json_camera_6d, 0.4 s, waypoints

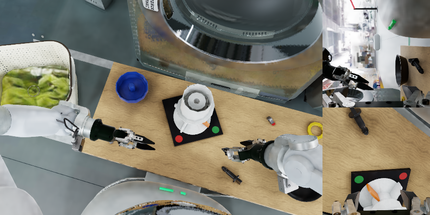R 215 116 975, -33 -1 94, -91 26 -31, 64. L -27 117 994, 96 26 -9, 0 32 95, 84. Camera 1264, 0 -32 -95
{"right": {"position": [0.215, 0.116, 0.975], "rotation": [0.238, 0.967, 0.095, -0.914, 0.256, -0.314], "gripper": 0.064}, "left": {"position": [-0.027, 0.117, 0.994], "rotation": [-0.275, 0.910, -0.310, 0.001, 0.322, 0.947], "gripper": 0.084}}

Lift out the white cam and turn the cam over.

{"right": {"position": [0.171, 0.045, 0.949], "rotation": [0.088, 0.991, -0.097, -0.974, 0.065, -0.218], "gripper": 0.065}, "left": {"position": [-0.027, 0.117, 0.994], "rotation": [-0.275, 0.910, -0.309, -0.001, 0.321, 0.947], "gripper": 0.085}}
